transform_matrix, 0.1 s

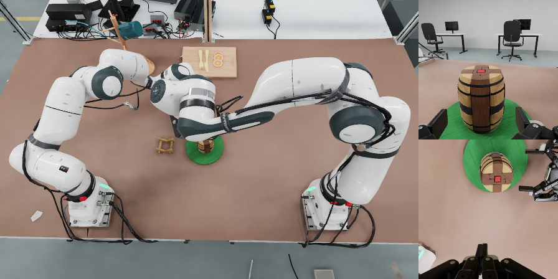R 203 -35 277, 19 -47 -86, 95 29 5, 3. L 287 32 80, -94 -27 -23, -28 96 2, 90. Camera -281 -27 1123, 44 2 -90, 2 -100 -1
right matrix: -0.230 0.955 0.187 0.203 0.835 0.293 -0.466 -0.035 -0.499 0.049 -0.865 0.277; gripper: 0.003
left matrix: -0.212 -0.283 -0.935 0.287 -0.080 0.959 -0.272 0.032 0.974 0.017 -0.226 0.080; gripper: 0.090

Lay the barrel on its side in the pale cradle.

right matrix: -0.259 0.954 0.153 0.187 0.828 0.301 -0.472 -0.062 -0.496 0.004 -0.868 0.298; gripper: 0.018
left matrix: -0.229 -0.296 -0.927 0.271 -0.069 0.955 -0.287 0.025 0.971 -0.002 -0.239 0.077
